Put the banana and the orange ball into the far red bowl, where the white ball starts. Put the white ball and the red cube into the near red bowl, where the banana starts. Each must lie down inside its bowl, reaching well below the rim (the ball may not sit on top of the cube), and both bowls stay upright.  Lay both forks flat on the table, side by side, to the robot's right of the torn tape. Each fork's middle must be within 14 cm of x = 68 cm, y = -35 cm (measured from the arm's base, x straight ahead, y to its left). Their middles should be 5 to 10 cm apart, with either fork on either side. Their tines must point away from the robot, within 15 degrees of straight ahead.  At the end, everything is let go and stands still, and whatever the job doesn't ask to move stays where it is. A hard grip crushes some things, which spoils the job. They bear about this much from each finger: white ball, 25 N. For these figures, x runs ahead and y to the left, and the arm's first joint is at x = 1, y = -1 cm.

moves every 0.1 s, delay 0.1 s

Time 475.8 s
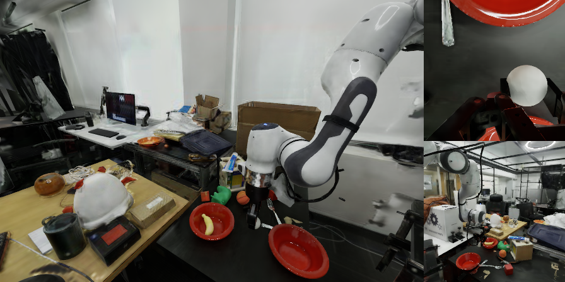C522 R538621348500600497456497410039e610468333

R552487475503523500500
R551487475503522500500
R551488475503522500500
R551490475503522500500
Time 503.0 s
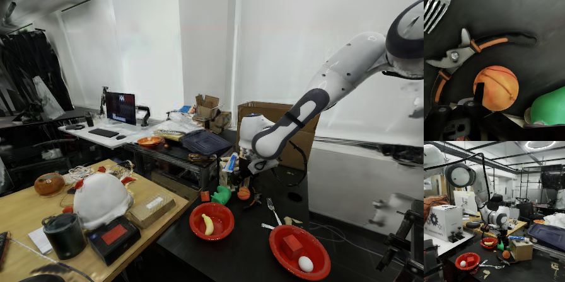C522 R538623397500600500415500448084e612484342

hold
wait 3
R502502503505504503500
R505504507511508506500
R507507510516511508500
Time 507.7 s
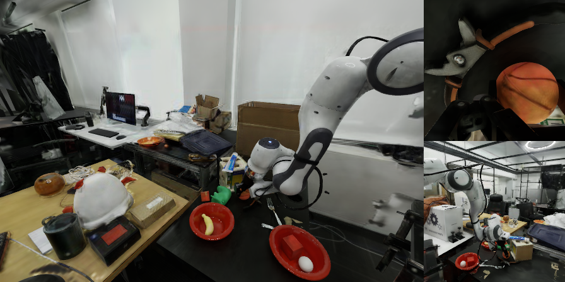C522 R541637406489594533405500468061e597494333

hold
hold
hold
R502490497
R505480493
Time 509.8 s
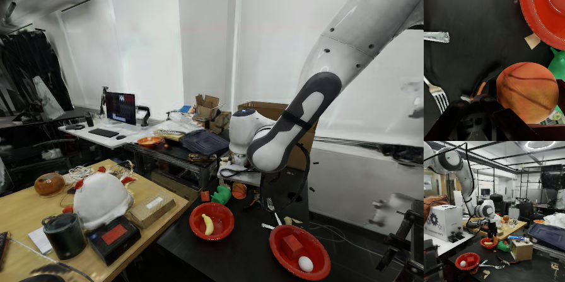C522 R528612378507599514407501537061e592469316

R462513486495532504490
R462516486496532505490
R463520486496532505490
R463523486496531505490
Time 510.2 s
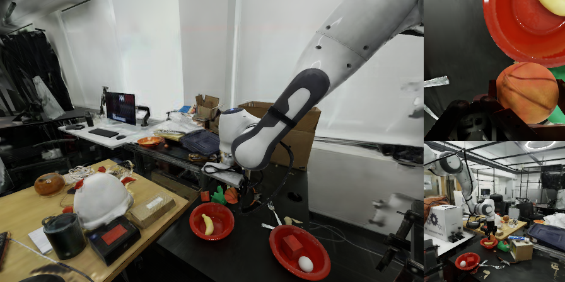C522 R520613372506600506421501562061e589472315

R465529488496531506490
R467534490497532506490
R474538495498525505490
R480539500499518503490
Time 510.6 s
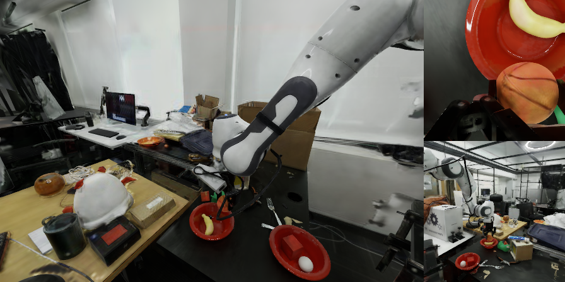C522 R513619365503600500443502582061e586479314

R483537503500512503490
R485530506501509503490
R485526506502507503490
R485522507502506503490
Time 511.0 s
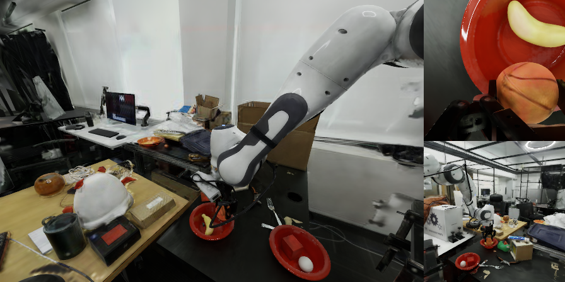C522 R512626364503600498447503585061e584485315

R486521507502506503490
R486520506502505503490
R487518506502505503490
R487518506502505503490
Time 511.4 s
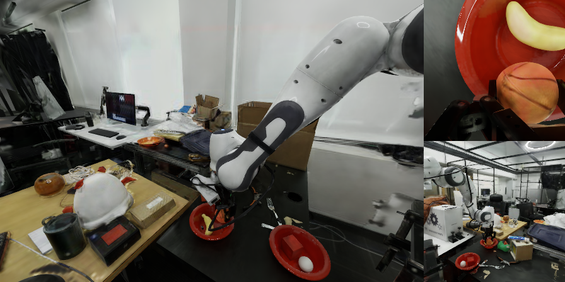C522 R511629365503600498448503585061e584488315

R488518506502505503490
R488517506502505503490
R488515506502505503490
R488513506502505503490
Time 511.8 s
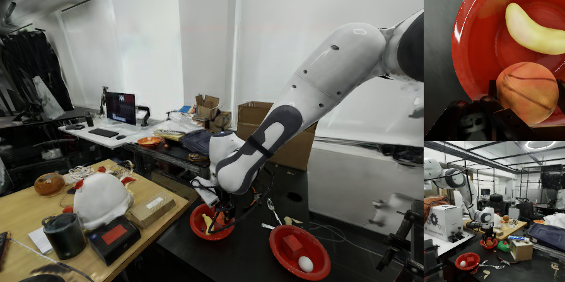C522 R511632365503600498448503585061e583490315

R488511506502505503490
R489510505502505503490
R489510505502505503490
R491509504502504503490
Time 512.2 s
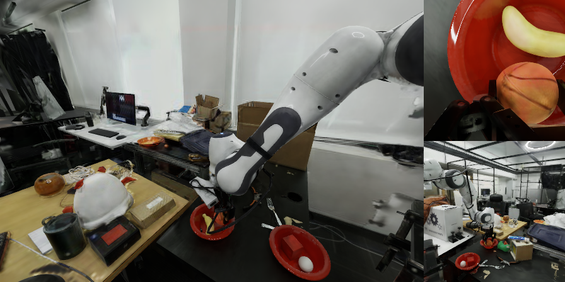C522 R510633365502600498450502586061e583492315

R494507503502503502490
R497504503
R499501503501501500514
R501498502501500499510
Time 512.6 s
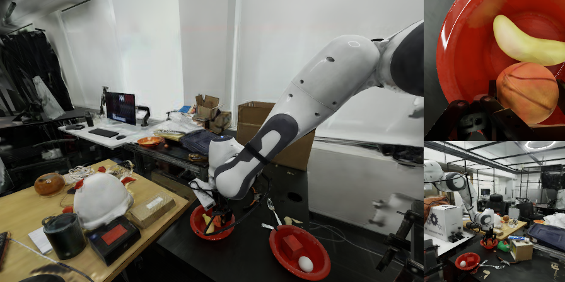C522 R508635366500600500452500588061e582494315

R501497502500500499510
R502498500
R503499499
R504499498
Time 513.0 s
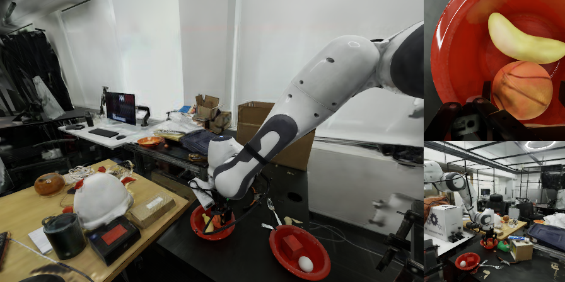C522 R508635366499600501452499588071e582494315

R503499498
R503499498
R503499498
R502499498
R501499499
hold
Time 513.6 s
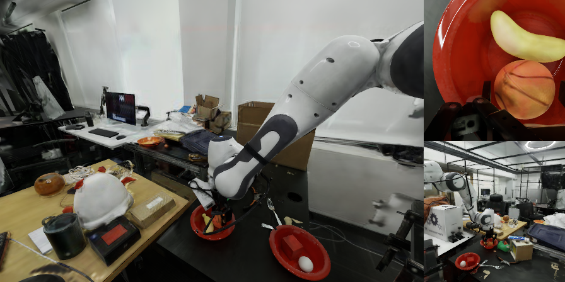C522 R508635366500600500452500588071e582494315

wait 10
R501489499
R501479500
R506467499500498500500
R513460498500497499500
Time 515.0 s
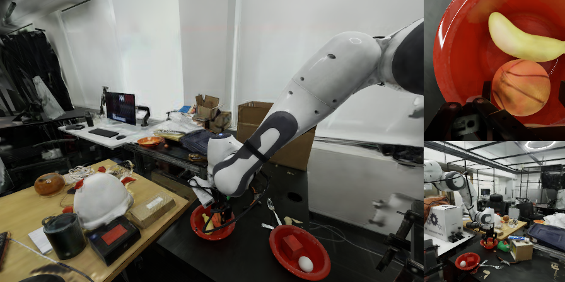C522 R507631367500600500452500588071e583491315

R529465498501490498500
R542472498502484496500
R553484498503479496460
R556491499504476496460
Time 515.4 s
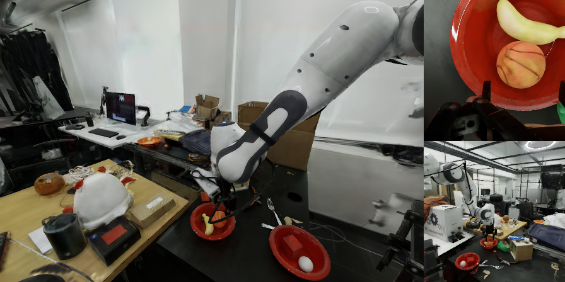C522 R515622367503600500444501583069e585481314

R556497500504475497463
R555499500504474498472
R553499500505474498481
R551499500505474499490
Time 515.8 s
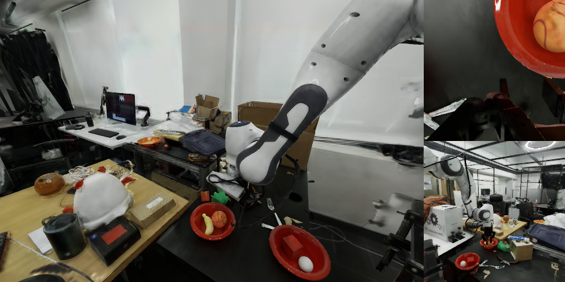C522 R530623368507600504427502568032e589473315

R550498499505474499500
R549498498505474499500
R548497498505474500500
R547497498505474500500
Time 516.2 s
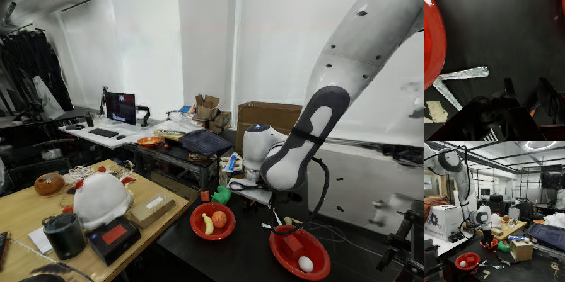C522 R544624369508599510415502552031e591469315

R547497498505473500500
R544497498505474501500
R531497497504480501500
R526496496503482501500
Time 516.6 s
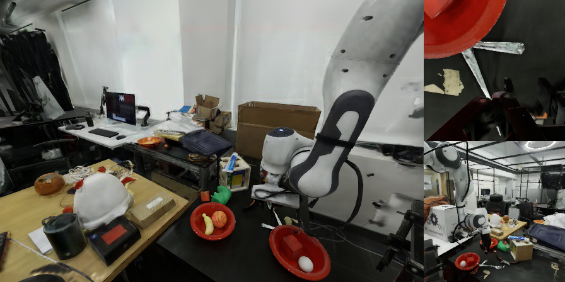C522 R560625370507598516405502530031e594466316

R520496496503482501500
R517496496503482502500
R513496496503485502500
R511496496503485502500
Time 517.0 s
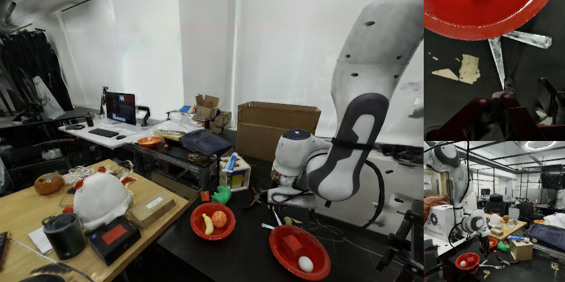C522 R567625370505598519402502518031e594465316

R508496496503485502500
R506497496503485502500
R505498496502486502500
R502499496502488501500
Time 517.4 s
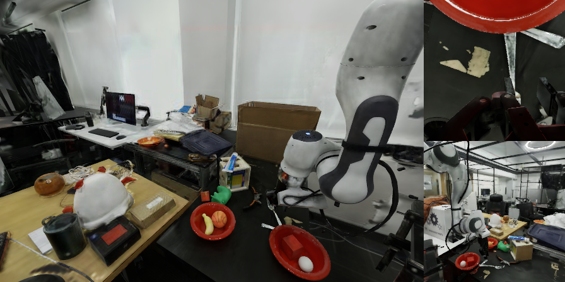C522 R570624370503597522400502508031e594465315

R502499497502489502500
R503500497502490502500
R502501496501491502500
R500502496501492502500
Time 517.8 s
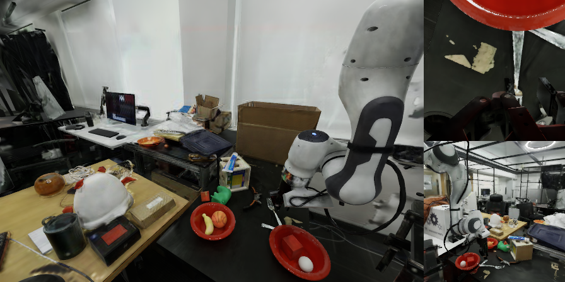C522 R572624370502597523400502503031e593465314

R498502497501493502500
R496502497501494502500
R496502497500494502500
R495502497500494502500
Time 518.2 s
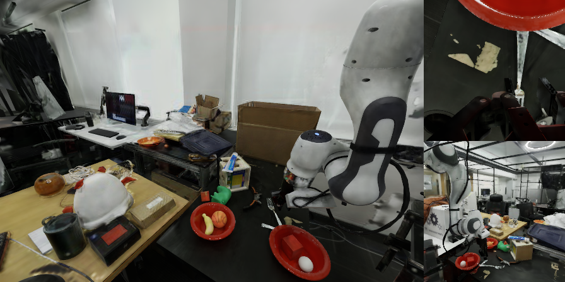C522 R573624370502597524400501502031e593465314

R497503498500495501500
R499502500
hold
hold
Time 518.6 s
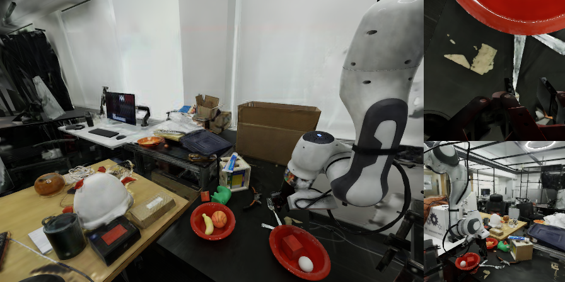C522 R572624369500597524400501497031e593465314

hold
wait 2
R498505509500501500500
R498510517
R497520525500502500500
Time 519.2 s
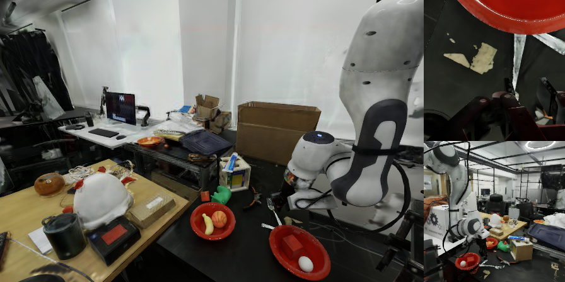C522 R572624370500597524400500497031e593466315

R497528527
R497527521
R496529513
R495528507
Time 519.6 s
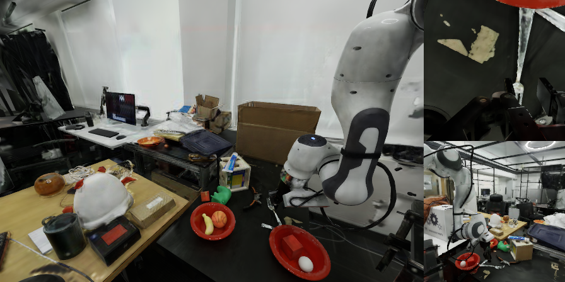C522 R572629377499597525400500498031e593471319

R494526503499501500500
R494521501
R494518501
R494516500
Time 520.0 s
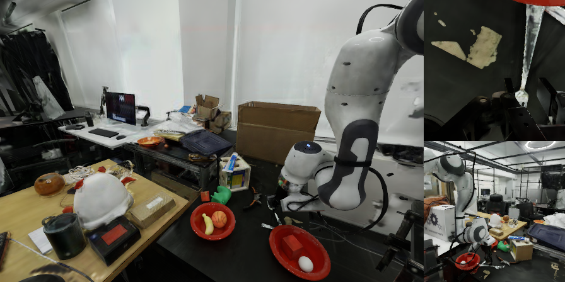C522 R572636379500597525400501497031e592477322

R494515500499503501500
R495514499499503501500
R495514499499504502500
R495514499499504502500
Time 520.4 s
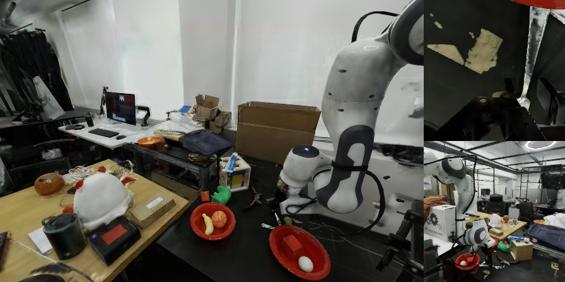C522 R572639379501597525400502496031e591480322

R494511499499504502500
R494508499499504502500
R494506499499504502500
R494504498499504502500
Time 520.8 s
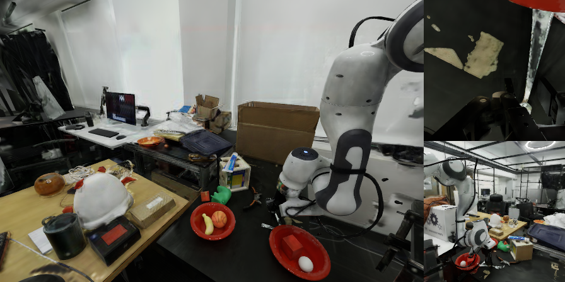C522 R572641379501597525400502496031e591482323

R495504498499504502500
R495504498499504502500
R496504498499503501500
R498503499
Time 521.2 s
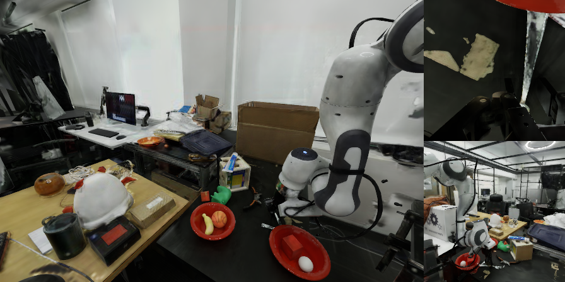C522 R571641379500597524400500498031e591483323

hold
R501501500500501500468
R501500500500501500468
R501500500500500500471
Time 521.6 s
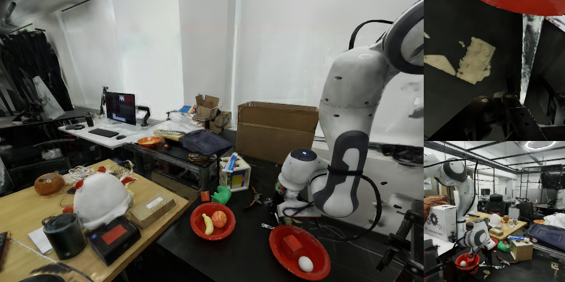C522 R571642379500597524400500499019e591483324

R500499500500500500480
R500499500500500500490
R500499500500500500492
R500499500500500500492
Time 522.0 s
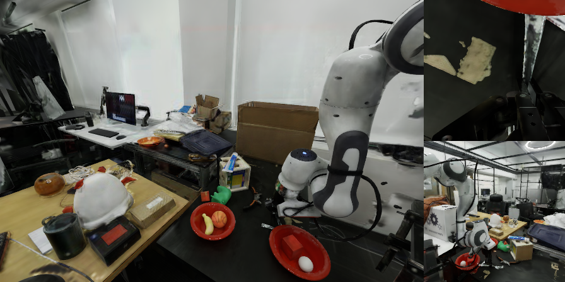C522 R571642379500597524400500499007e591483324

R501495508500500500492
R501492516
R502484526
R503478532
R505466527
R506456520499497498492
